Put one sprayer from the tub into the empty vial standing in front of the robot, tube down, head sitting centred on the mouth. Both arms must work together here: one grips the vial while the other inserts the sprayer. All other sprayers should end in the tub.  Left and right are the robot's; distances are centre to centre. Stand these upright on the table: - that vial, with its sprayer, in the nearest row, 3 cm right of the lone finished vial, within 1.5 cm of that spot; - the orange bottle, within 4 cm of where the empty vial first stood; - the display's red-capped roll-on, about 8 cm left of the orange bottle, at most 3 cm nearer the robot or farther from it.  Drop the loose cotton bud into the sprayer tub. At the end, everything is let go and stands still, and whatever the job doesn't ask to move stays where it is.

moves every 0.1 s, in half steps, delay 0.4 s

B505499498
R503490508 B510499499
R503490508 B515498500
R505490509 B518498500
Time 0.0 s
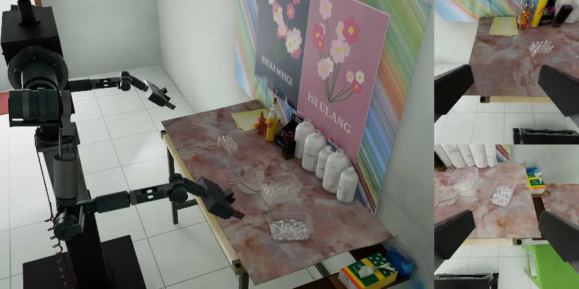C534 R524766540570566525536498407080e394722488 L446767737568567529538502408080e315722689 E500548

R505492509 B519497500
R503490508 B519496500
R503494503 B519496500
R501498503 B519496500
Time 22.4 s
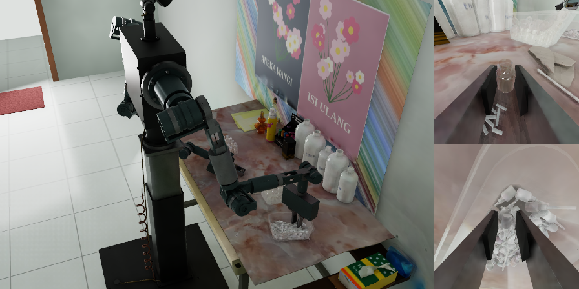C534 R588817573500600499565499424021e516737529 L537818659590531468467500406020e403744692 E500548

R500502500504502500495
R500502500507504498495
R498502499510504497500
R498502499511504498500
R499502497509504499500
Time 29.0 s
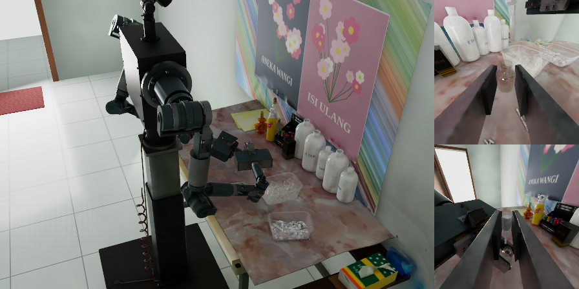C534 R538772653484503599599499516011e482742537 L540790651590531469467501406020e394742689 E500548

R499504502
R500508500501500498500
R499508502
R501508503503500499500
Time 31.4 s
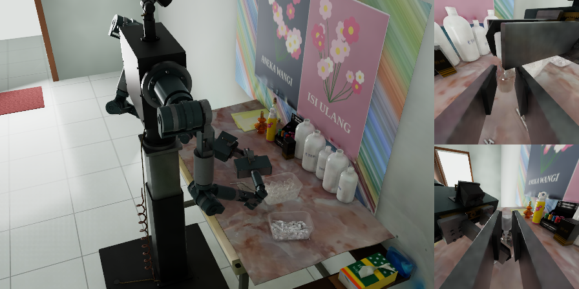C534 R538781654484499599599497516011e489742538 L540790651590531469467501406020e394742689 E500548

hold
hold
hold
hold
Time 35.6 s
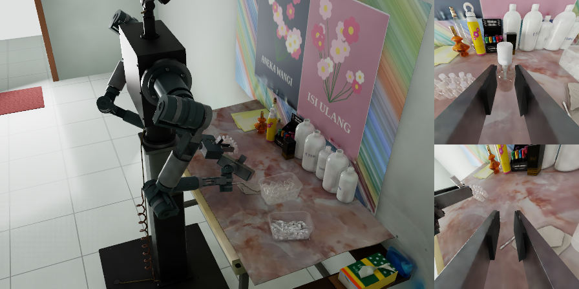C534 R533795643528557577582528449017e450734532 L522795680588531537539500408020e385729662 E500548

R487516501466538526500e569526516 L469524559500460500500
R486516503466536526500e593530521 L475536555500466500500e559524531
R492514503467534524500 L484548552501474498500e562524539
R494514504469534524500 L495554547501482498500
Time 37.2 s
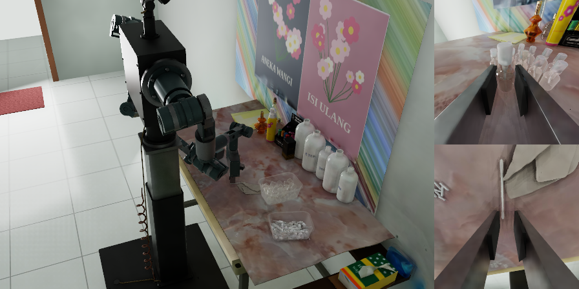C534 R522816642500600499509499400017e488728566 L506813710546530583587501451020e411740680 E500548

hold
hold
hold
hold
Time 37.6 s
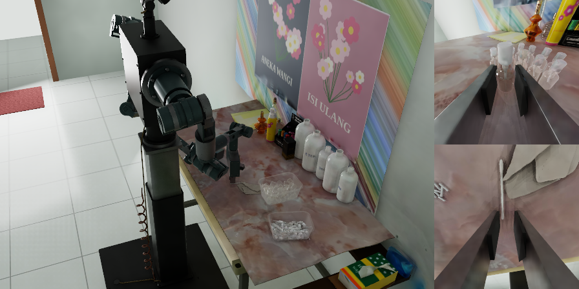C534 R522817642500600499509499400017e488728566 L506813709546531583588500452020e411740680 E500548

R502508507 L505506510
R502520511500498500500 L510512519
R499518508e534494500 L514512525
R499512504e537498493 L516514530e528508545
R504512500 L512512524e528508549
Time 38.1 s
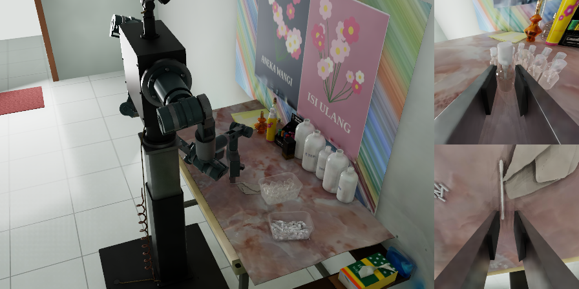C534 R523817642500600499509499400017e488728566 L506813710546531583588500452020e412740681 E500548

R501512498 L512510518
R500510500 L507510509
R500510500e527496496 L503508503
R500504500e531498491 L502508501e516500519
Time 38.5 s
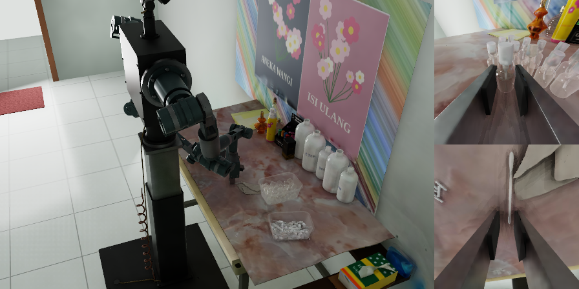C534 R522820644500600499510499400017e493727567 L509816715545531583588500452020e416741685 E500548

R508500497 L500508500e519502522
R503500499 L504502500
hold
hold
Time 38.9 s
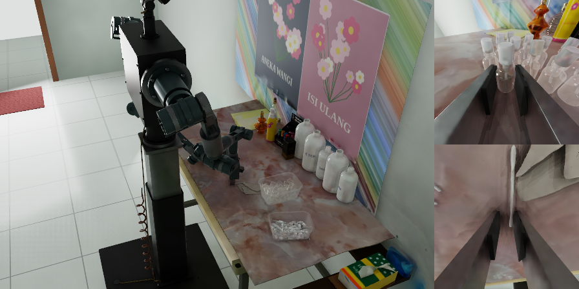C534 R522822645499600500509500400016e496726567 L510818717546531583588500452020e420742689 E500548

hold
R501500498500500500495 L498502499498500499514
R501500498500500500495 L498502499498500499506
R501502498500500500495
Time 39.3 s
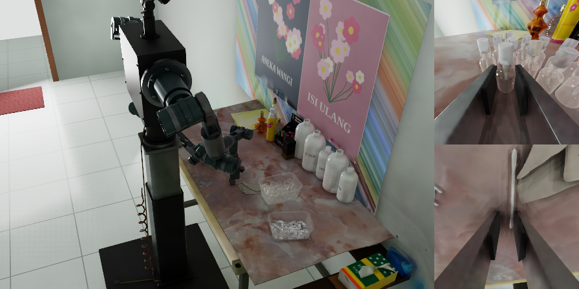C534 R522822645500600500509500400016e498726567 L511818717546530583588500452020e422742691 E500548

R501500498500500500495
R501500498500498500495
R500500500500498500495
hold
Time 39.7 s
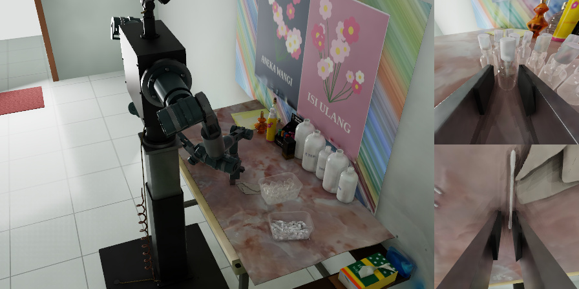C534 R523822645500600500509500400011e498726566 L510819717546531583587500451027e422742691 E500548

hold
hold
hold
R500488500500500500506 L494494487
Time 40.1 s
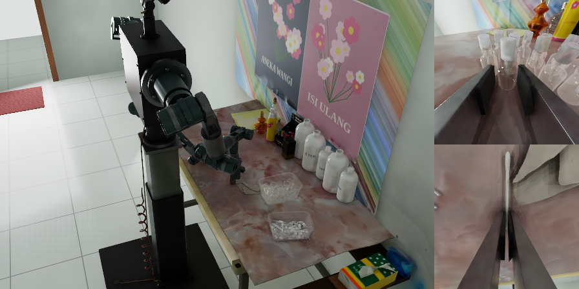C534 R523822644500600499509499400002e498726566 L510819717546531583587500451026e422742691 E500548

R500476500 L488490476
R500458500 L486472475
R500444500e517504483 L488454480
R500440500e525502484 L494436487e463504524
R504442500 L494426493e464504533
R504456501 L500442496
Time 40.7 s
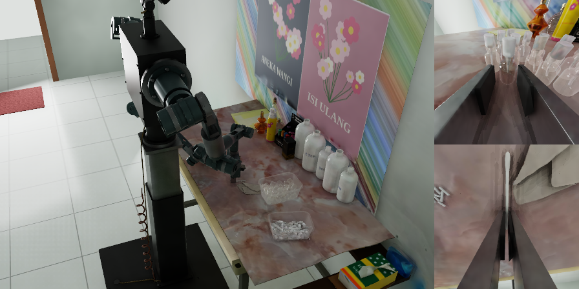C534 R523818645500600499510499400002e498727565 L509817714546531583588499452026e419742690 E500548

R502472501 L499464497
R500486500e517496496 L498482499
Re516496498 L500496500
hold
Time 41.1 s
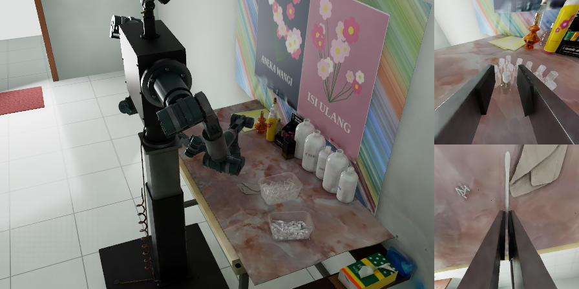C534 R523807644500600499510499400002e501728563 L508804711546531583588499452026e412743694 E500548

hold
hold
hold
hold
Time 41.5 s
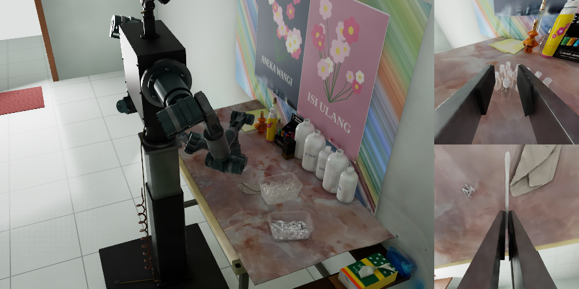C534 R523804645500600500510500400002e503727562 L507800711546531583588499452026e410743694 E500548

R509492488
R516486476
R528474455
R539464438e538514442
R553468420e543516427 Le508500514
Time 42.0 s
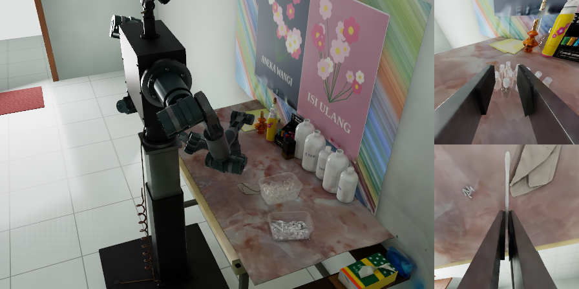C534 R523804644500600499510499400002e503728561 L507801711546531583588499452026e410743694 E500548

R565474405 Le509500516
R565486399
R566498397
R566500397
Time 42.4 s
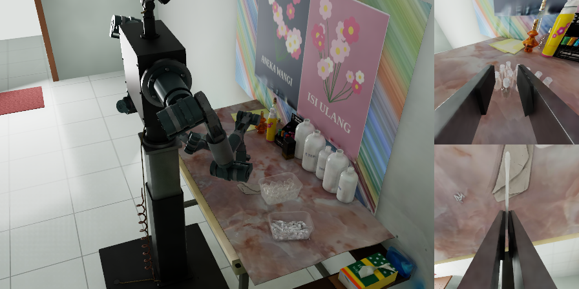C534 R528798635499600499510500400002e507730553 L507801711546531583588499452026e410743694 E500548

R566502395
R566502395
R567500393e509498422
R566500395e507494428 L515498499503504499500
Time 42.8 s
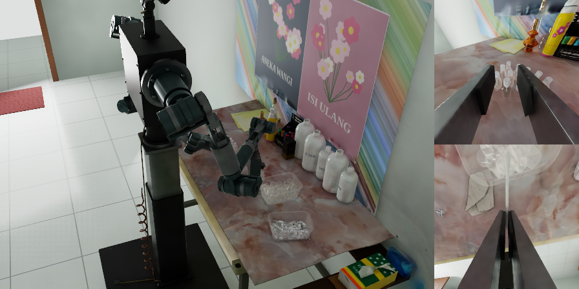C534 R543794613500600500510500401002e515733533 L507801711546531583588500452026e411743696 E500548

R566502395 L529498498503508499500
R563504398 L549498500504514495500
R560506401 L566498500507516494500
R542528430 L574498498508518495500
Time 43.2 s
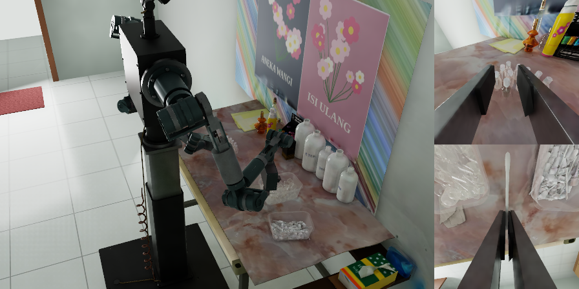C534 R557794590500600500510500401002e519733516 L507801711546531583587500451026e412743696 E500548

R526552454 L578496498507520492500
R509564478 L577496500507518492500
R501566492 L575496499509518493500
R497552497 L576496497509518493500
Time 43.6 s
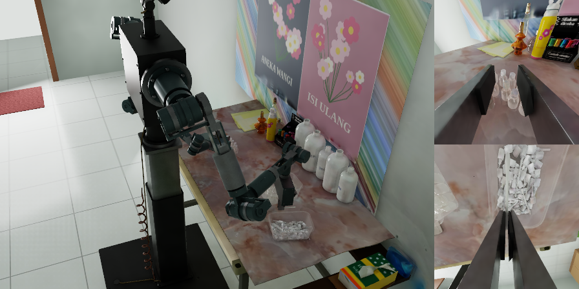C534 R569795572500600500510500401002e521730502 L517801711554527580583500444026e416743698 E500548

R496536500e485510516 L578496498507518494500
R498518499499500502520e489506511 L577496500507520494500e544488502
R497504501499500502520 L577496500509520493500e548486497
R502498501500500500506 L574498498508518495500
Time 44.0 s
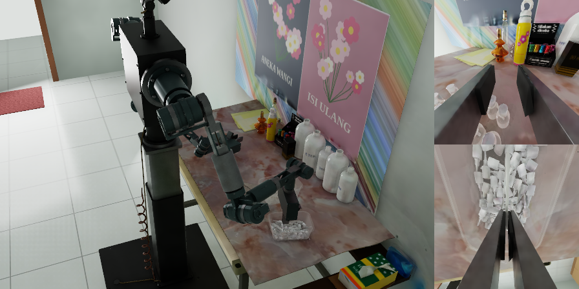C534 R573809565500600499509499400002e519731500 L535801710568518571572499431026e428742701 E500548

L577496500507518494500
R500488500 L571498504505514493500
R498476499 L564500506504510495500
R500456500 L560502506
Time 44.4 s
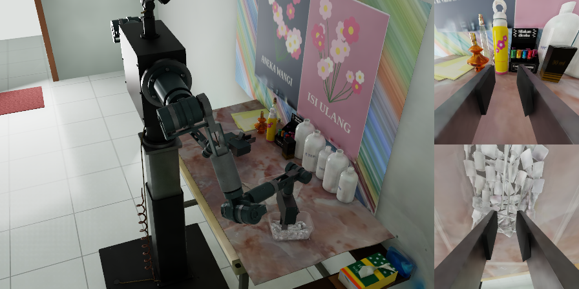C534 R572813565499600498510499400022e517732502 L552801709579511560561500420026e439739701 E500548

R502442501 L555506508
R504442501 L555508508
R504446500 L553512512
R504462500 L543510510
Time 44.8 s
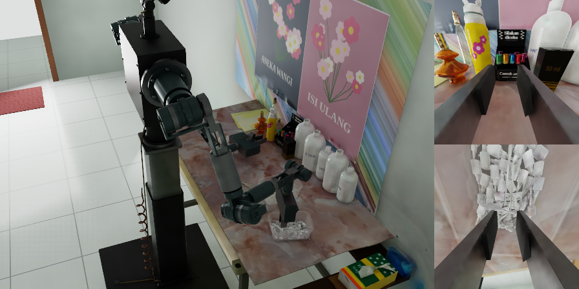C534 R571809566499600499510499401022e518732501 L567801710585506552553500415026e455733698 E500548

R506476502 L532506506
R502486501 L519500501
L506502500
hold
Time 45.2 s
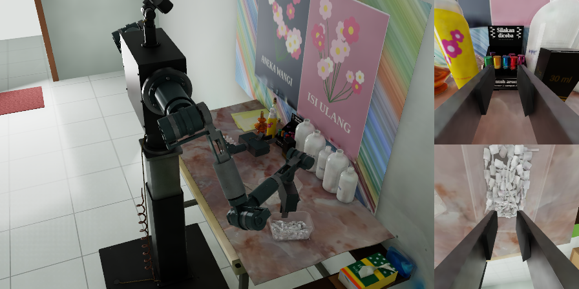C534 R571797566499600499510499401022e522737499 L578803712585506552552500415026e463735697 E500548

Le493508502
Le493508502
Le493508502
L511502504502498501500
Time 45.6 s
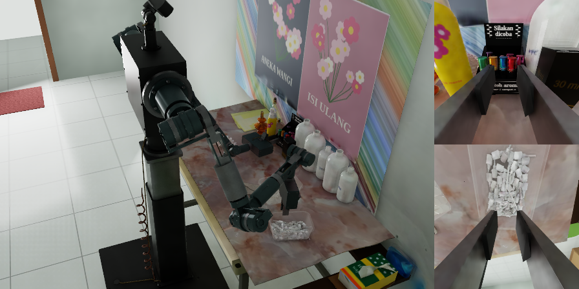C534 R572794566499600499510499401022e524739499 L581803712585506552552500415026e470733694 E500548

L523504507
R502504501 L533504509500498500500e509528505
L536504512500496500500e510532506
L536506512
R500494500 L539506511501496498500
R498490499 L534504511
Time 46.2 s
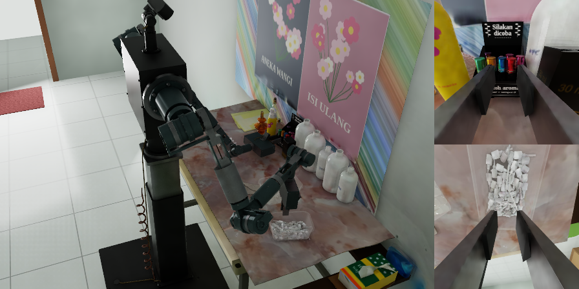C534 R572794566499600499510499400022e525741499 L584803713585505553553501415026e471734694 E500548

R500488500 L531504510500496500500
R501486498 L522504511
R499484497 L516502508
R498482499 L514502508
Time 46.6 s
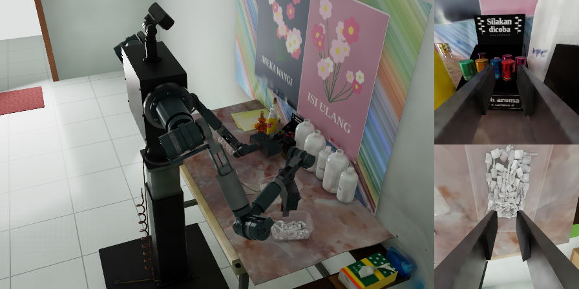C534 R572796566499600499510499400022e527748500 L592804716583506555555501417026e474740695 E500548

R500486500 L512504509
R498488499 L507500505
R498490499
R500492500
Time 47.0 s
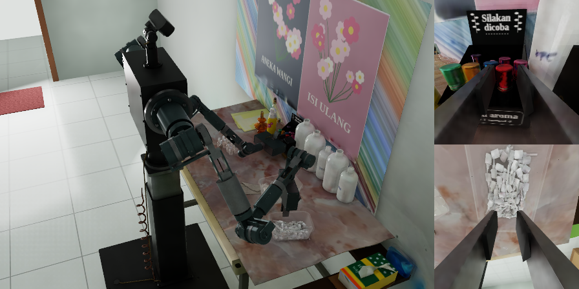C534 R572796566499600499510499400022e529753500 L597805718582506556557501418026e476743696 E500548

R500494500
hold
hold
hold
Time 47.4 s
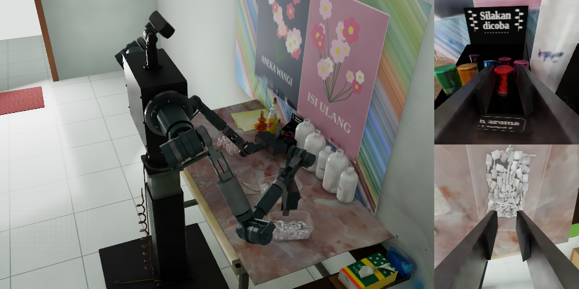C534 R572795566499600499510499400022e530753501 L598805719582506556557501418026e477743696 E500548

hold
L496502499
L495500496
L495500496e478526517
L493502497e480524518
L494504498500500500495
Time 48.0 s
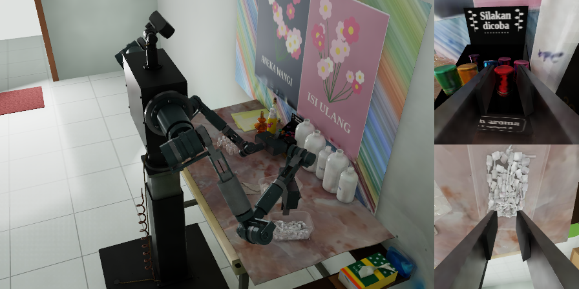C534 R572794566499600499510499400022e530753501 L598805719582506556557501418026e477743696 E500548

L498502499500500500495
L500500500500500500492
L500502500500500500492
L500502500500500500492
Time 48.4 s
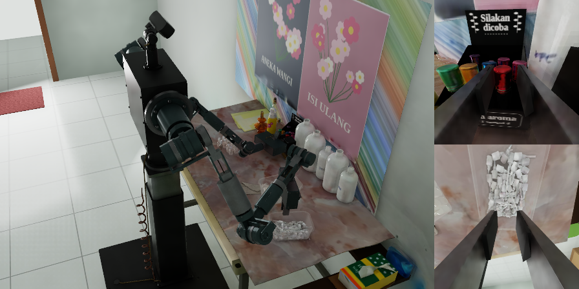C534 R572794566499600499510499400022e530753501 L597804717582506557557500418026e474746698 E500548

L500502500500500500495
L500502500500500500495
L496496499500500500506e485518518
L494488498e475526527
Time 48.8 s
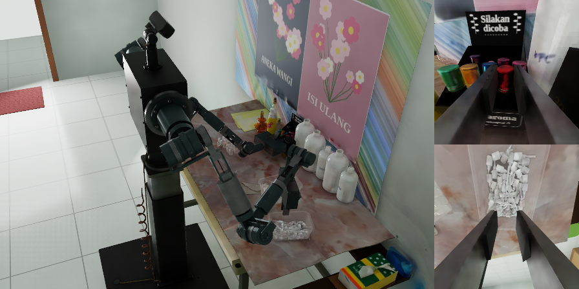C534 R572794566499600499510499400022e530753501 L597804717582506556556501417018e474747699 E500548

L496478499
L500468500
L499456502
L500448500
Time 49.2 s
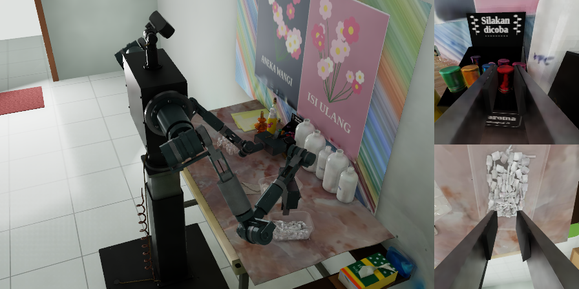C534 R572794566499600499510499400022e530753501 L596803717582506557557500418018e472748700 E500548

L500460500
L499474502
L500488500e502498518
Le506496513
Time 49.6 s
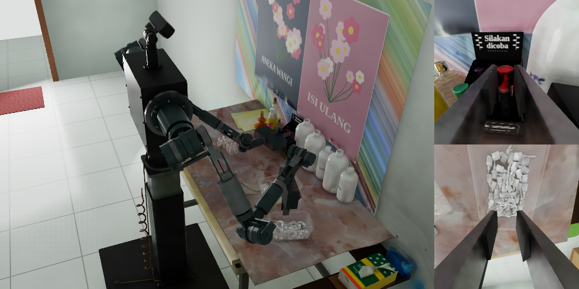C534 R572794566499600499510499400022e530753501 L596795717582506557557501418018e466753706 E500548

hold
hold
hold
L488500493
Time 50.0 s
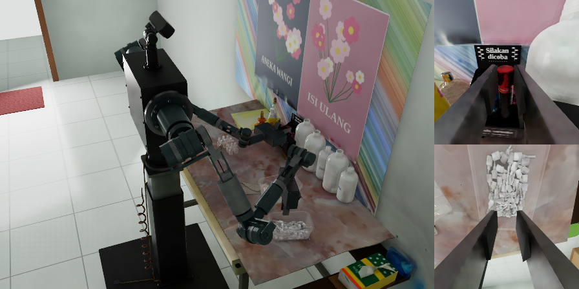C534 R572794566499600499510499400022e530753501 L596790716582506556557501418018e464755709 E500548

L474500484
L451502466
L432504454
L415506443499502502500
L402506436499504502500
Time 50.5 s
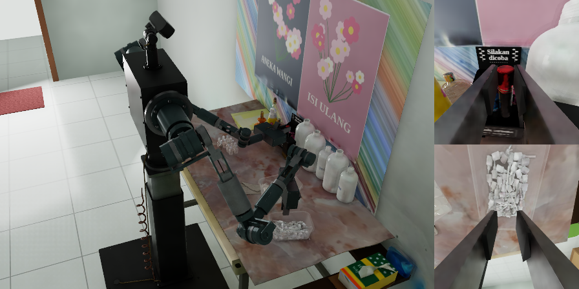C534 R572794566499600499510499400022e530753501 L595789716582506557557500418018e464755710 E500548

L396508436500506500500e398546482
L396508436499506502500e389542470
L393510439497506501500
L393508439497506501500
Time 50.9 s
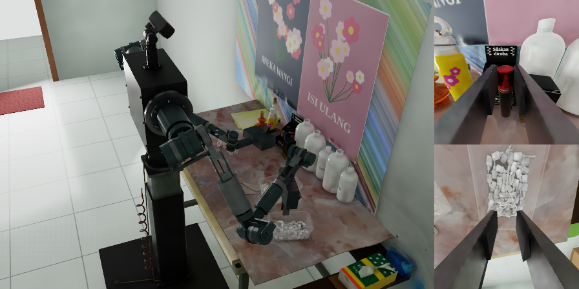C534 R572794566499600499510499400022e530753501 L582789707582506556556501417018e452762710 E500548

L393510437499506502500e389518459
L398506437500506500500e382512444
L403526445499504502500
L414546450499504502500
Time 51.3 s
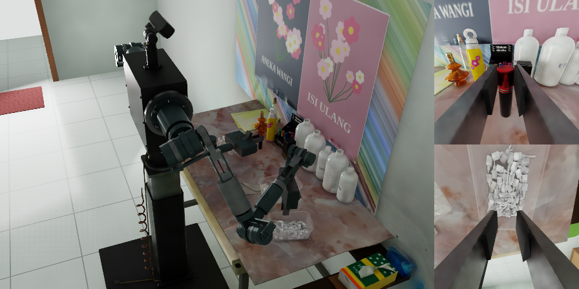C534 R572794566499600499510499400022e530753501 L556789692585506552552500415018e429770706 E500548

L453558471e451496460
L487568491e472496455
L494554500
L500526500
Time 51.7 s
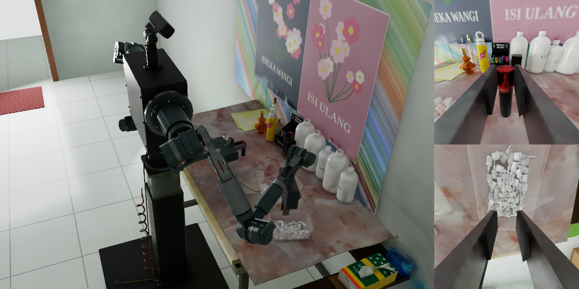C534 R572794566499600499510499400022e530753501 L536791680587505549549500413018e410772699 E500548

L502516501
L502512501e493498484
L500510500e491498484
L497514501
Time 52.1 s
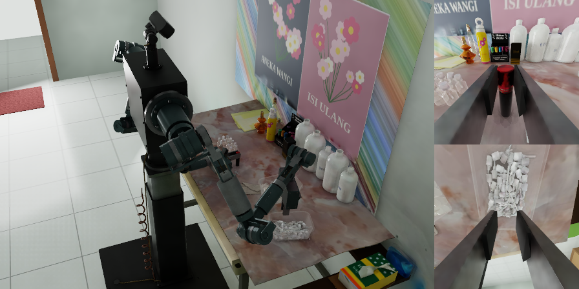C534 R572794566499600499510499400022e530753501 L531803677587506548548501412018e405771693 E500548

L501510498
L500504500
L500502500
hold
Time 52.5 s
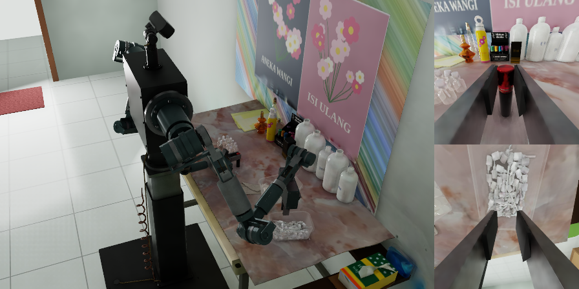C534 R572794566499600499510499400022e530753501 L532805677588505548548501412018e405771691 E500548

hold
L500502500500500500522
L500502500500500500522
L500500500500500500506
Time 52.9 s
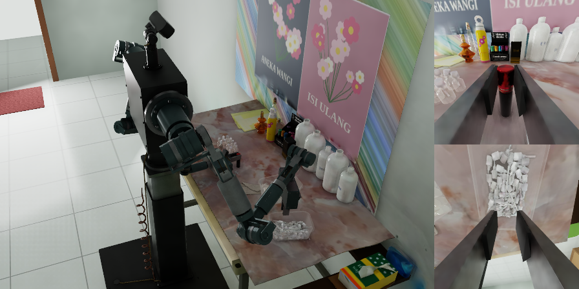C534 R572794566499600499510499400022e530753501 L532805677587505548548500412018e405771691 E500548

hold
hold
hold
L498486499
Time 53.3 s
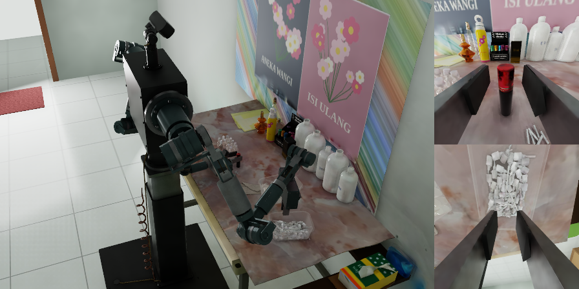C534 R572794566499600499510499400022e530753501 L532805677587505548548500412039e405771691 E500548

L497470497
L494450498
L492436499
L500452528496502505530e455494500
L510470557495506509530e456494515
L516488592496506511509
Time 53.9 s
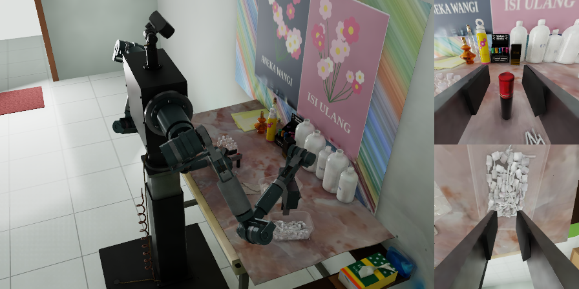C534 R572794566499600499510499400022e530753501 L531802677587505549549500413039e404771691 E500548

L524498610495506513500
L526502617494508515500
L527502620494508515500
L527500620495508513500
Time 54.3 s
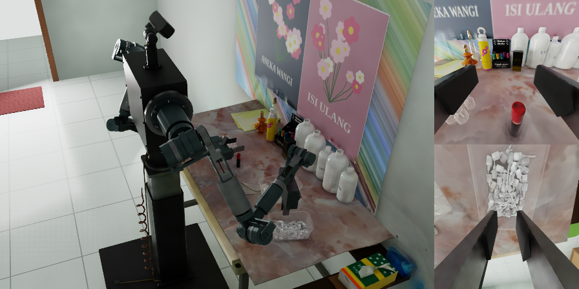C534 R572794566499600499510499400022e530753501 L533791685589511545545500411069e395770694 E500548

L527500618495508513500
L529498619497508514500
L529498620497510514500
L529496619497510514500
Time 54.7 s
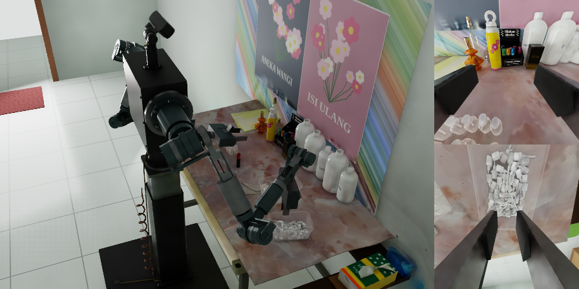C534 R572794566499600499510499400022e530753501 L538793709589524538539500408069e393768711 E500548

L529496619497508514500
L533502597498506512500
L538504579501506509500
L535508543
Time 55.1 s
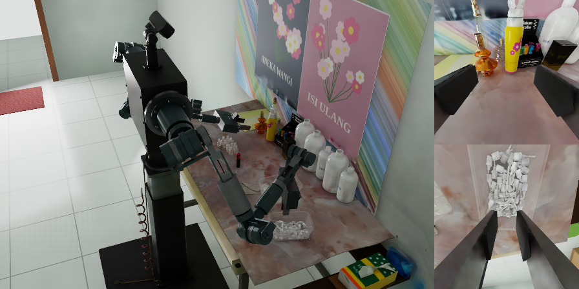C534 R572794566499600499510499400022e530753501 L543793730589534530533499405069e398764735 E500548

L533510521
L518508505e523490513
Le511488515
hold
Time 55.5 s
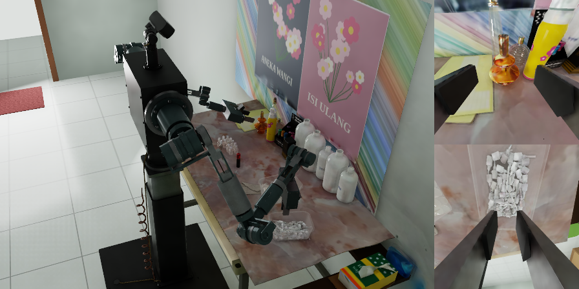C534 R572794566499600499510499400022e530753501 L551794752587543525527500404069e407750759 E500548

hold
hold
hold
hold
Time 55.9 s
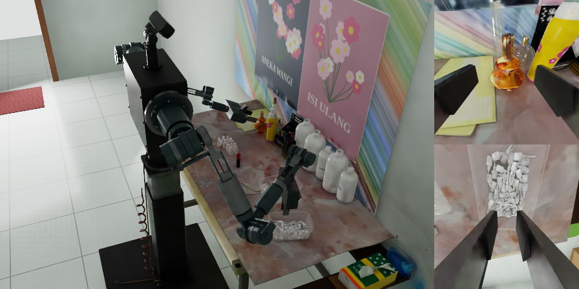C534 R572794566499600499510499400022e530753501 L554796753587543525527501404069e412748762 E500548

L510506502
L519510505
L533514509
L543518510
L544520513e549492506
L545520511e551488507
L536514507
